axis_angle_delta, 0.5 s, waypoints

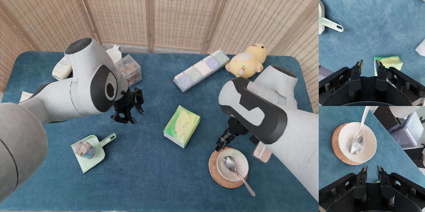R 396 -231 115, -44 25 -86, -54 69 48, 24. L 473 82 160, -17 -33 -93, 85 -53 4, 33. Camera 246 -8 838, 37 1 -93, 7 -100 1

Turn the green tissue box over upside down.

right position: 3.9 3.6 0.4; rotation: 0.96 -0.26 0.06 23.9; gripper: 2.4
left position: 4.2 -6.6 -2.0; rotation: -0.75 0.61 0.25 10.7; gripper: 2.5
